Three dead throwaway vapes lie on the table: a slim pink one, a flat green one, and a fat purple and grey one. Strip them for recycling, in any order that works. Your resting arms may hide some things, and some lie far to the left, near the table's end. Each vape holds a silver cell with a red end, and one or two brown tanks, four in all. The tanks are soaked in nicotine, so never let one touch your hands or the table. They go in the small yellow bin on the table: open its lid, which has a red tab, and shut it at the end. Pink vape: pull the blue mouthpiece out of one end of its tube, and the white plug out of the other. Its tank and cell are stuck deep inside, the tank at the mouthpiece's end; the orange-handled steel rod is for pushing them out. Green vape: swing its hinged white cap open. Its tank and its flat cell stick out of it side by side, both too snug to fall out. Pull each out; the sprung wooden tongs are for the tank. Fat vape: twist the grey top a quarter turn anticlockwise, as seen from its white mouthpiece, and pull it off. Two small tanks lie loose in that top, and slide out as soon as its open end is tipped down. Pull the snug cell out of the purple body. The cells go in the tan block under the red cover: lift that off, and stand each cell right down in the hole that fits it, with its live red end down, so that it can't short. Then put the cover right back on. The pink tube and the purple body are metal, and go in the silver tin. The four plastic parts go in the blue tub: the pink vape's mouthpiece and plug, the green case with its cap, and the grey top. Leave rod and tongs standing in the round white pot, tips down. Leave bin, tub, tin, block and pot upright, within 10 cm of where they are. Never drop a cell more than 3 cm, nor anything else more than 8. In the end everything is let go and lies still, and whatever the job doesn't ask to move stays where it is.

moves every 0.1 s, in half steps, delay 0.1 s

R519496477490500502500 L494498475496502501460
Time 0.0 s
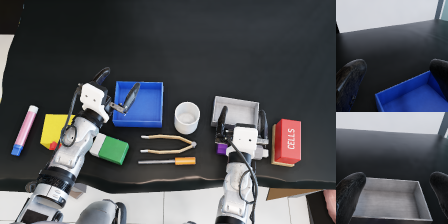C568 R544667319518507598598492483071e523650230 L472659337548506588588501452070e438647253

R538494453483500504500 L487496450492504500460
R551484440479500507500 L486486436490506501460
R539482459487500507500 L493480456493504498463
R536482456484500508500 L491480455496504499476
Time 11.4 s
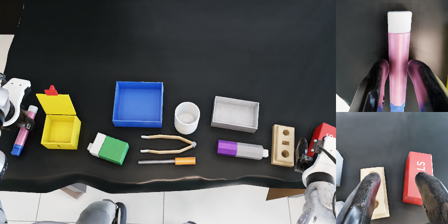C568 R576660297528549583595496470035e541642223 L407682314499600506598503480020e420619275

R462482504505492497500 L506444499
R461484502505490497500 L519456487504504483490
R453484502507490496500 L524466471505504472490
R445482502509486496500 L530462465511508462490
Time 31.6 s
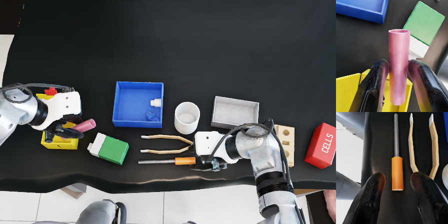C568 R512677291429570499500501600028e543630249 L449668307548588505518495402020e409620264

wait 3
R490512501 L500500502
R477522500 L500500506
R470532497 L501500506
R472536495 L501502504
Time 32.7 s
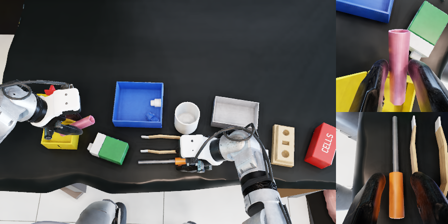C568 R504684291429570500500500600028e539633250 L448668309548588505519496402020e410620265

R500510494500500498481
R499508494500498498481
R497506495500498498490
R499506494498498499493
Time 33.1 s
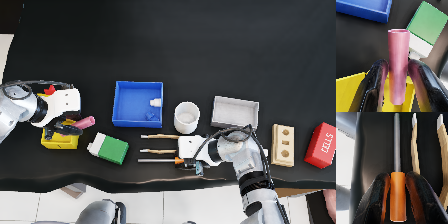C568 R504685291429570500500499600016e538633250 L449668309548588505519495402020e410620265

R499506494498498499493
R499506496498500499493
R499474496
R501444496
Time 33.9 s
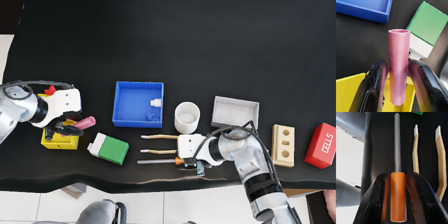C568 R504676290431572500496496600016e544631247 L449668309548588505519495402020e410620265

R488456518543484499490
R486460518545482499490
R485460520545482499490
R483460521547482498490
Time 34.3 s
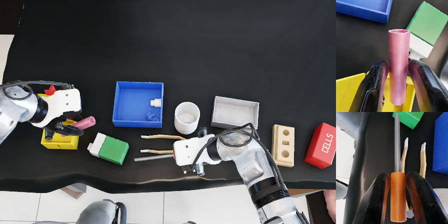C568 R502671293432573512484470594016e547629245 L449668309548588505519495402020e410620265

R483460523547482498490
R479462524547482498490
R479462524545482499490
R475460525547484496490
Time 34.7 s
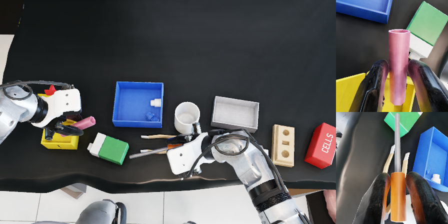C568 R499667295432570521474451583016e547628244 L449668309548588505519495402020e410620265

R473458525547486496490
R470454528548486496490
R469454531548486496490
R465452532548486496490
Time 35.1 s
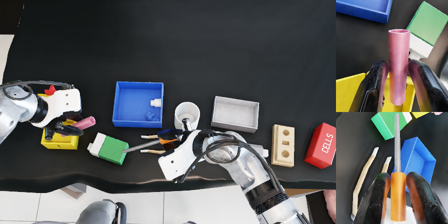C568 R494662299433566533465433565016e547629245 L449668309548588505519495402020e410620265

R460452531548488496490
R460452529544488495490
R462454528540490496490
R469460524532492498490
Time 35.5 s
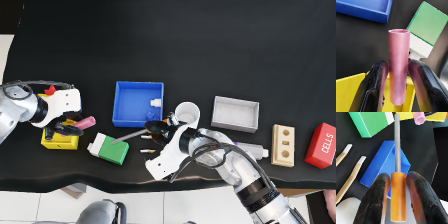C568 R486655304432559544457420542016e545629247 L449668309548588505519495402020e410620265

R474468519526494497490
R479470516520494499490
R481472513518494499490
R484474510515496500490
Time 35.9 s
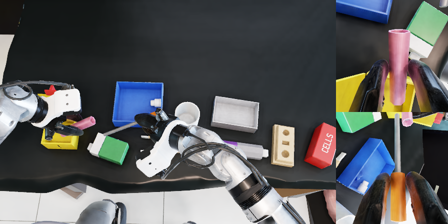C568 R483653306432556548455417532016e543629249 L449668309548588505519495402020e410620265

R484476510515496500490
R484476510515496502490
R484476510515496502490
R488478509511498501490
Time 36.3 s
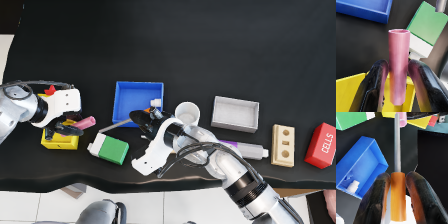C568 R481651308431553550453415525016e542629250 L449668309548588505519495402020e410620265

R494480508509498502490
R495484505505500503490
R497486503
R499486502
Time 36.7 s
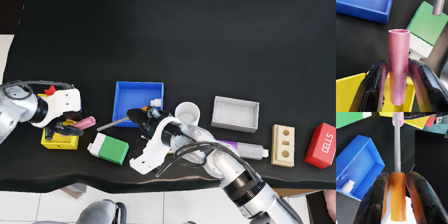C568 R480650308431552550453415524016e542629251 L449668309548588505519495402020e410620265

R499486502
R499488504
R501490504
R500494502
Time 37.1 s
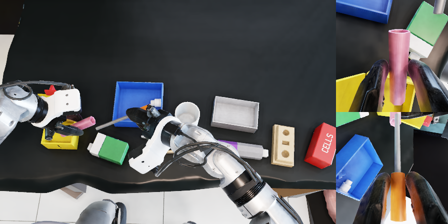C568 R480649308431551551454414523016e542629251 L449668309548588505519495402020e410620265

hold
hold
hold
hold
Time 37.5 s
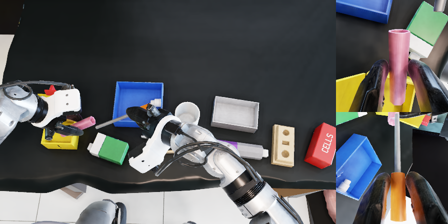C568 R480649309431551551454414523016e541629252 L449668309548588505519495402020e410620265

R497506513
R494514526
R495522538
R497530538499500496490
R500522525
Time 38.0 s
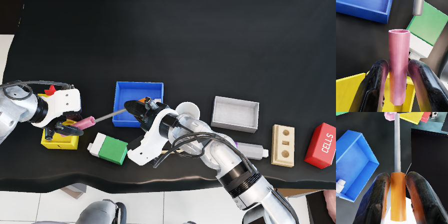C568 R478650314430550551455414522016e539628254 L449668309548588505519495402020e410620265

R502516510
R502510501
R500506500
R489510499
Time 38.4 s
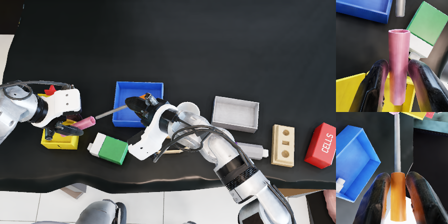C568 R479652315431551551454414523016e538628255 L449668309548588505519495402020e410620265

R481514497
R478516495
R478518493
R473518492
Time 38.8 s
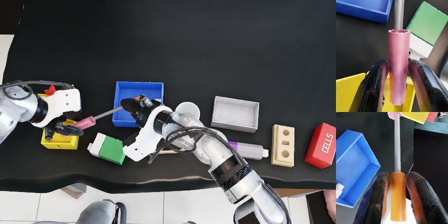C568 R475653315431551551454414523016e536629256 L449668309548588505519495402020e410620265

R471518493
R471520493
R469520491
R464522489 L504498499
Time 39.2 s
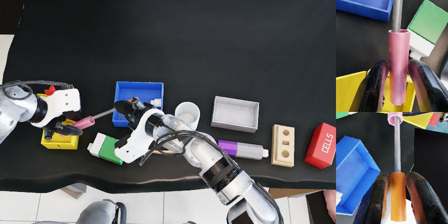C568 R471656314432551552454414523016e533631256 L448668309547588505520496402020e410620265

R464522489 L504498499
R475516490 L504498499
R479516491 L504498499
R479516489 L504498499
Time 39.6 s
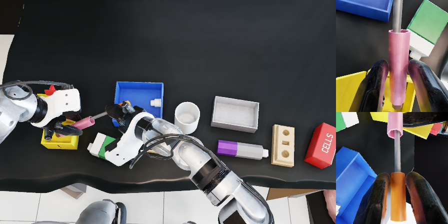C568 R466658313431551552453414523016e530633257 L448668309548588505519495402020e410620265

R477516489
R486512495
R489512497 L496502501
R486512495 L496502501
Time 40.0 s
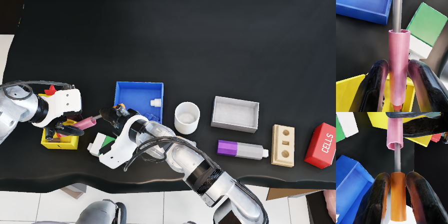C568 R464659313431551551453414523016e529634257 L449668309548587505518495402020e410620265

R488510495
R488510495
R486512493
R488512495
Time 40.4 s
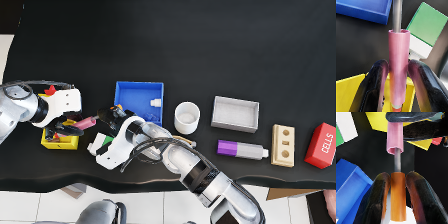C568 R462660312431551551453414523016e527634257 L449668309548587505518495402020e410620265

R495508495
R497506497
R497506497
R497506497
R497506497
R497504497
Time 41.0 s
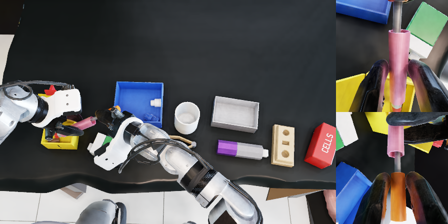C568 R461661312431551551453415523016e527635257 L449668309548588505519495402020e410620265

R497502497
hold
hold
hold
